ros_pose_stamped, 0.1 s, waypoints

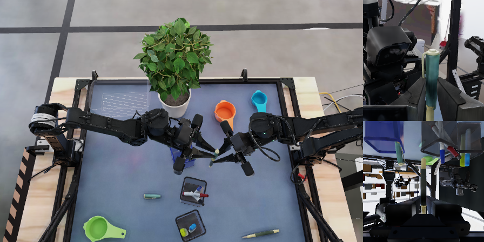R -60 -87 225, -35 87 -34, -93 -37 0, 11. L -62 -69 290, -39 -92 0, -92 39 -1, 11. Camera -295 29 1035, 41 -1 -91, -1 -100 1
right_pose: {position: {x: -0.0604, y: -0.0871, z: 0.2254}, orientation: {x: -0.680, y: 0.458, z: 0.474, w: 0.322}}
right_gripper: {position: 0.0109}
left_pose: {position: {x: -0.0615, y: -0.0686, z: 0.2898}, orientation: {x: 0.390, y: -0.589, z: 0.394, w: 0.588}}
left_gripper: {position: 0.0109}

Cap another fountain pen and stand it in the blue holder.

right_pose: {position: {x: -0.0609, y: -0.0871, z: 0.2253}, orientation: {x: -0.679, y: 0.460, z: 0.473, w: 0.321}}
right_gripper: {position: 0.0000}
left_pose: {position: {x: -0.0615, y: -0.0686, z: 0.2778}, orientation: {x: 0.393, y: -0.589, z: 0.392, w: 0.587}}
left_gripper: {position: 0.0000}
